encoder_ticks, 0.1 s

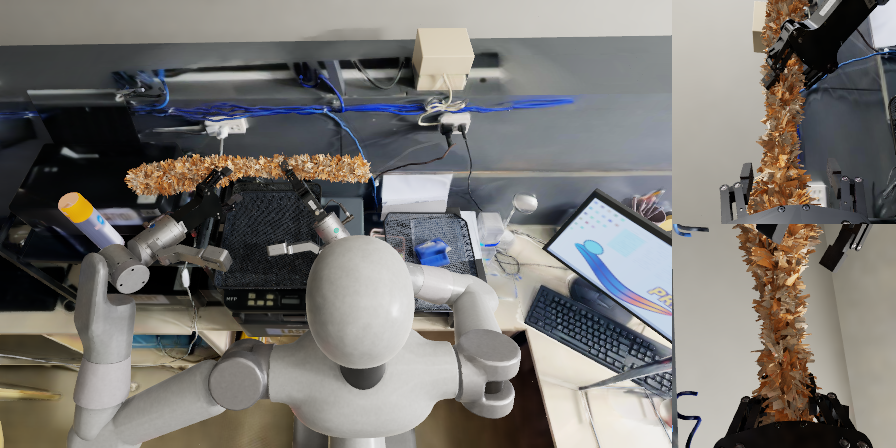R joints 52 10 -65 -116 -85 35 20, 394 161 631, 59 57 57, -65 -8 76, 31. L joints 53 67 -93 -125 -33 -15 -45, 345 276 630, 77 -64 -6, -12 -6 -99, 70. Camera -165 36 1277, 54 2 -84, 1 -100 -2
2638,2166,1308,732,1084,2444,2276,31,2654,2815,993,625,1674,1877,1532,70

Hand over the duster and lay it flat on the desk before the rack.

2638,2166,1308,732,1084,2444,2276,1,2654,2819,993,626,1678,1878,1533,70
